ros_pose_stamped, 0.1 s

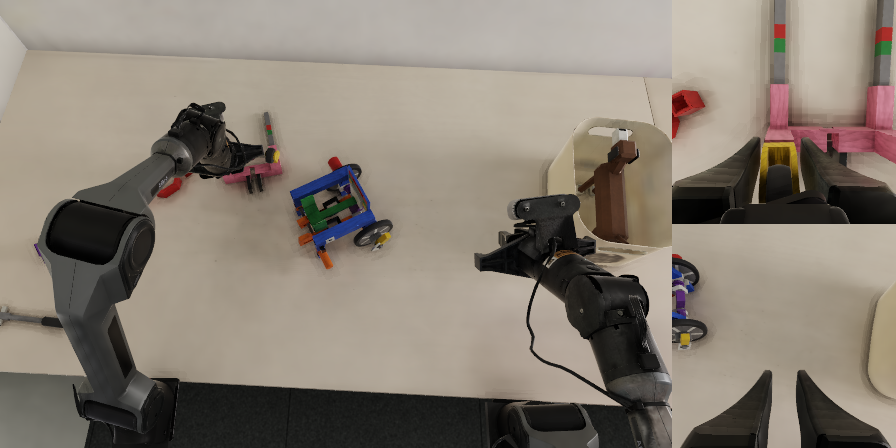R 261 -250 200, 60 13 -79, 21 -98 -1, 16. L 430 235 52, 25 7 -97, 26 -97 0, 29. Camera -3 0 878, 37 2 -93, 6 -100 0
right_pose: {position: {x: 0.2605, y: -0.2502, z: 0.1996}, orientation: {x: -0.940, y: -0.098, z: -0.325, w: 0.038}}
right_gripper: {position: 0.0163}
left_pose: {position: {x: 0.4303, y: 0.2349, z: 0.0522}, orientation: {x: -0.983, y: -0.130, z: -0.129, w: 0.017}}
left_gripper: {position: 0.0293}

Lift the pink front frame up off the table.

right_pose: {position: {x: 0.2605, y: -0.2503, z: 0.1997}, orientation: {x: -0.940, y: -0.098, z: -0.325, w: 0.038}}
right_gripper: {position: 0.0153}
left_pose: {position: {x: 0.4306, y: 0.2362, z: 0.0519}, orientation: {x: -0.983, y: -0.131, z: -0.130, w: 0.020}}
left_gripper: {position: 0.0252}
